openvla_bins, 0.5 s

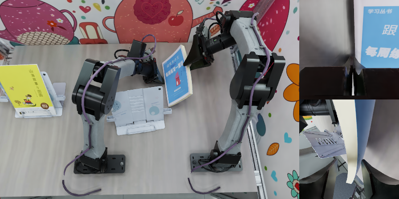R 158 -141 758, -78 27 56, 62 24 75, 43. L 61 -86 883, 72 11 68, 68 -27 -68, 0. Camera 810, -1 -35 -94

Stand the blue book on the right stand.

119 127 125 127 110 136 129 128 128 128 128 128 128 0
